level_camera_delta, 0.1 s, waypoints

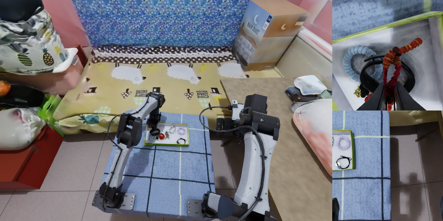R 289 542 344, 5 87 49, 100 -1 -8, 98. L -62 814 516, -5 99 -15, 29 16 95, 11. Camera 869, 2 78 63, 100 -2 0

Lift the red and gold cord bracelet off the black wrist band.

R500500500500500500500 L504490505503499498495
